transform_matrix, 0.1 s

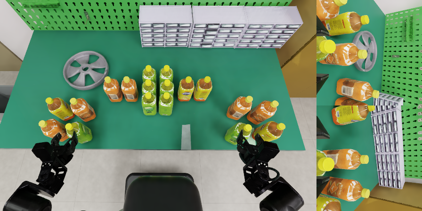R 348 -381 257, 89 -22 -41, -25 -97 0, 61. L 322 422 255, 90 14 -41, 16 -99 1, 61. Camera 151 5 1034, 38 2 -92, 3 -100 -1
right matrix: 0.395 -0.245 0.885 0.348 -0.098 -0.969 -0.225 -0.381 0.913 0.002 -0.407 0.257; gripper: 0.061
left matrix: 0.408 0.157 0.899 0.322 0.071 -0.988 0.141 0.422 0.910 0.006 -0.414 0.255; gripper: 0.061

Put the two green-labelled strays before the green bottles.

right matrix: 0.411 -0.247 0.878 0.341 -0.099 -0.969 -0.226 -0.389 0.906 0.006 -0.423 0.251; gripper: 0.063
left matrix: 0.415 0.162 0.895 0.316 0.071 -0.987 0.146 0.432 0.907 0.003 -0.421 0.251; gripper: 0.062
